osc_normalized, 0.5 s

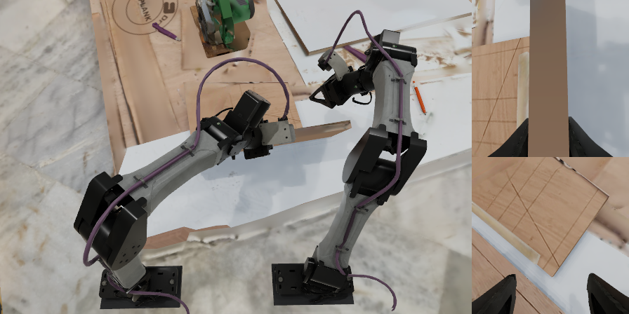R 485 -272 172, 32 56 -77, 71 -67 -20, 53. L 351 -120 155, 35 -52 -78, -94 -14 -32, 22. Camera 7 -34 829, 40 0 -92, -2 -100 -1

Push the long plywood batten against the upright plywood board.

[0.067, -0.264, 0.169, 0.103, 0.057, -0.382, -0.29, 0.109, -0.031, 0.006, -0.026, 0.165, 0.008, 1.00]
